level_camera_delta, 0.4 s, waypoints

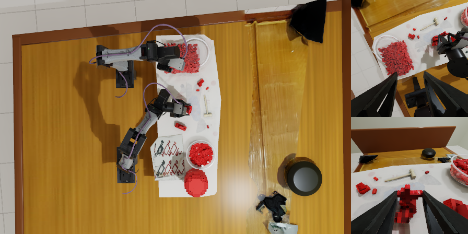R -1 1918 36, 90 41 -13, -14 0 -99, 46. L -77 1734 260, 35 93 -13, -29 -2 -96, 50. Camera 1996, -4 100 0, 100 4 0

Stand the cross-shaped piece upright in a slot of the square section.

R505503499500501501454 L500500500500500500499
